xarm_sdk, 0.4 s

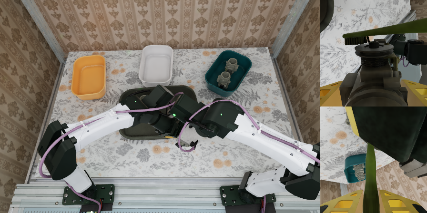R 214 -116 267, 61 -3 -79, 43 85 30, 16. L 173 -60 176, -21 -69 -69, -35 -61 71, 59. Camera -154 -19 956, 50 4 -86, 1 -100 -5
right.set_servo_cartesian([213.9, -115.6, 266.9, 159.3, 32.2, 141.8])
right.set_gripper_position(142)
left.set_servo_cartesian([173.5, -60.4, 176.2, 134.1, -6.5, -23.2])
left.set_gripper_position(533)

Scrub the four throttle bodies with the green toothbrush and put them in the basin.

right.set_servo_cartesian([203.9, -131.5, 297.0, 150.6, 30.3, 137.7])
right.set_gripper_position(0)
left.set_servo_cartesian([173.5, -60.4, 176.1, 134.1, -6.4, -23.2])
left.set_gripper_position(164)
